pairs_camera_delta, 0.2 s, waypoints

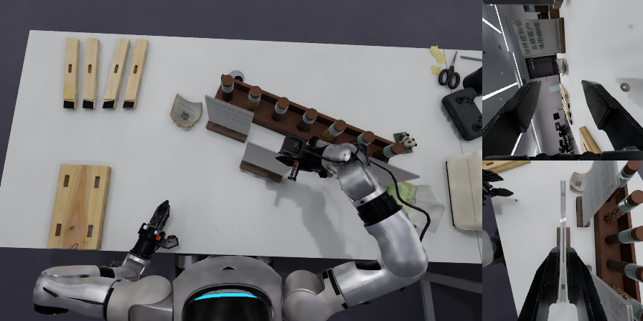R 92 -9 666, -62 -5 79, 36 -90 22, 6. L -200 123 753, 37 -84 40, -19 35 92, 55. Camera 849, 5 -20 -98

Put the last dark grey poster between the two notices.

R: position x=+17 y=-40 z=+8 rotation rx=+0.9 ry=-0.1 rz=-1.1 grip=-6 | L: position x=+1 y=+1 z=+0 rotation rx=-0.2 ry=+0.1 rz=+0.1 grip=+1
